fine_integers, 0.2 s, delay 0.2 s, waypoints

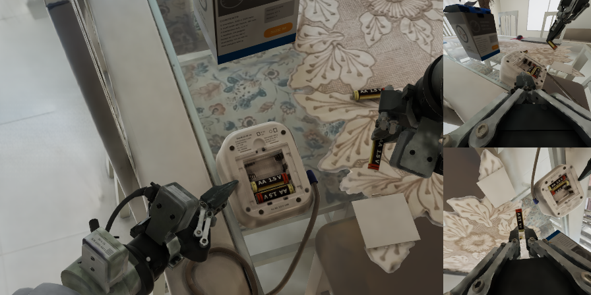R 521 -272 95, 35 9 -93, 43 87 24, 13. L 534 -83 56, 49 -84 -23, -86 -51 -1, 0. Camera 122 67 815, 52 -17 -84, -31 -95 0
52081,-27177,9499,6844,27242,2500,1350,53358,-8325,5621,18023,-10383,14276,0

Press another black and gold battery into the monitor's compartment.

52221,-23469,9919,10988,26032,2890,0,53103,-8185,4225,18329,-10424,13967,0
